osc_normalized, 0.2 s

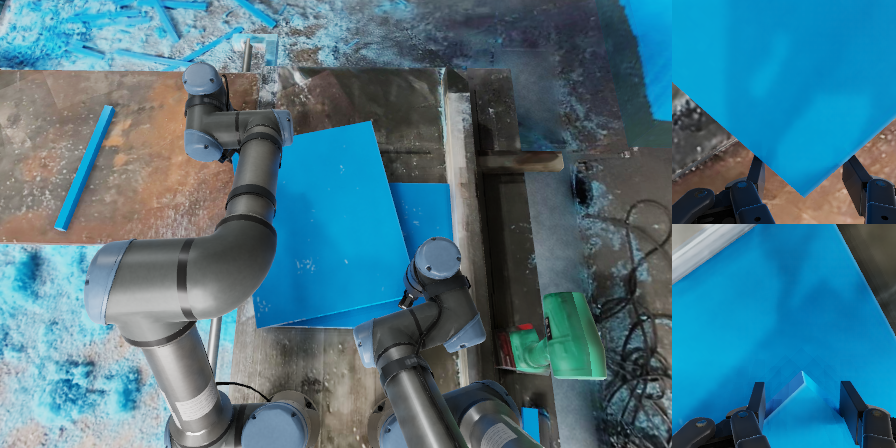R 315 -156 68, -1 -1 -100, -86 51 0, 53. L 678 320 71, 0 1 -100, -86 50 0, 55. Camera 111 3 1106, 33 3 -94, 4 -100 -2

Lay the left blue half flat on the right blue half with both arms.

[-0.147, -0.083, -0.013, -0.010, -0.001, -0.132, 0.70, 0.096, -0.296, -0.013, -0.007, 0.004, -0.137, 0.51]
